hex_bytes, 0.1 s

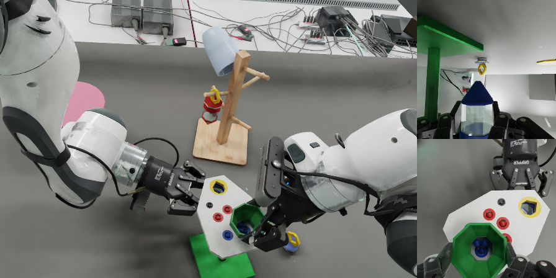R 164 584 301, -41 91 8, 21 1 98, 68. L 108 672 399, 95 24 -20, 20 3 98, 41. Camera 787, 11 75 65, 99 -14 0

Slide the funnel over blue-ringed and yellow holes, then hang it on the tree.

7FC8037FB800800800ABE800800800800800800FD6
